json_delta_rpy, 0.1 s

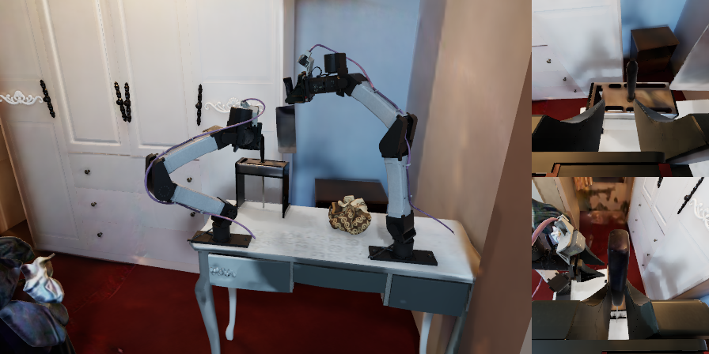R 239 106 478, 20 97 -14, 98 -19 11, 16. L 221 239 306, 98 -7 -17, -8 -100 -4, 41. Camera -1103 -40 674, 92 16 -35, 17 -99 0

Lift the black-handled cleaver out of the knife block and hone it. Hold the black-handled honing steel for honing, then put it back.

{"right": {"position": {"x": -0.9, "y": 6.7, "z": -0.2}, "rotation": {"roll": 0.4, "pitch": 0.7, "yaw": 0.2}, "grip": 0.00}, "left": {"position": {"x": -1.7, "y": 4.7, "z": -2.5}, "rotation": {"roll": 0.7, "pitch": 0.2, "yaw": 0.0}}}
